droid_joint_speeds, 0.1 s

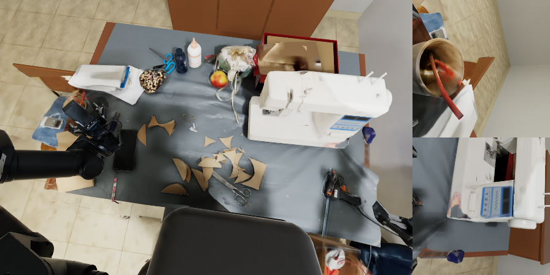R joints 49 -16 -66 -142 -29 50 51, 238 -475 211, 80 21 -57, 24 -97 -2, 107. L joints -74 69 -136 -105 97 -57 80, 388 533 82, 47 78 -40, 85 -53 -4, 105. Camera 163 29 796, 27 4 -96, 15 -99 0

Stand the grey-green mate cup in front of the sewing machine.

[0.00, 0.00, 0.00, 0.00, 0.00, 0.00, 0.00, 0.00, 0.07, -0.03, 0.07, 0.02, 0.15, -0.12, -0.03, 0.00]
